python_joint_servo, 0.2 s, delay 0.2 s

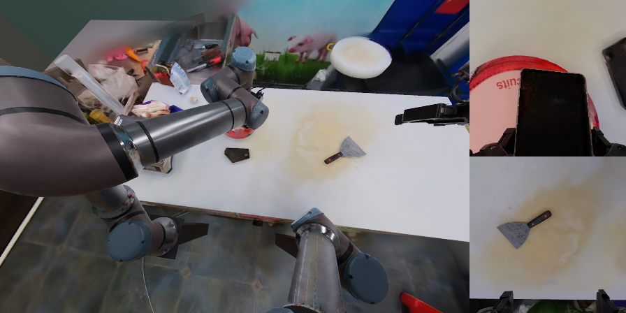R joints 46 -126 111 -95 -69 -42, 382 -407 415, 48 3 -88, -4 100 2, 88. L joints 49 -68 92 -115 -83 -110, 579 66 143, 10 9 -99, -94 35 -7, 80. Camera 96 0 743, 39 9 -91, 12 -99 -5
right.servo_j([0.795, -2.191, 1.938, -1.658, -1.208, -0.736])
right.gripper.move(0.088)
left.servo_j([0.852, -1.184, 1.609, -2.014, -1.450, -1.926])
left.gripper.move(0.080)

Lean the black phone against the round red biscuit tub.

left.servo_j([0.654, -1.374, 1.980, -2.367, -1.119, -1.304])
left.gripper.move(0.039)
